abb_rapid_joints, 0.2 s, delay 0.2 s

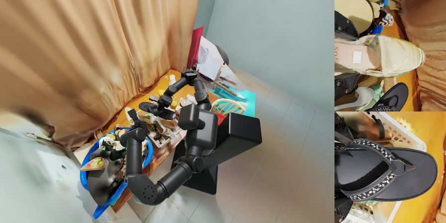R joints -63 -69 62 -137 -149 25 -86, 383 -199 226, 40 -1 -92, 0 -100 1, 94. L joints 50 131 75 -118 148 45 42, 444 48 381, 49 -37 -79, -60 -80 1, 63. Camera 95 383 1259, 16 -50 -85, -95 -30 0
T_ROB_R: MoveAbsJ [-63.3,-69.0,61.8,-136.8,-149.1,25.0,-85.8], vmax, fine, tool0;
T_ROB_R: g_MoveTo 93.8;
T_ROB_L: MoveAbsJ [49.5,131.4,74.6,-118.5,148.3,44.6,42.2], vmax, fine, tool0;
T_ROB_L: g_MoveTo 63.4;

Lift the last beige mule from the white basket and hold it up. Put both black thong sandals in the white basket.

T_ROB_R: MoveAbsJ [-64.4,-61.0,70.0,-133.8,-141.6,25.9,-82.6], vmax, fine, tool0;
T_ROB_R: g_MoveTo 53.0;
T_ROB_L: g_MoveTo 24.8;
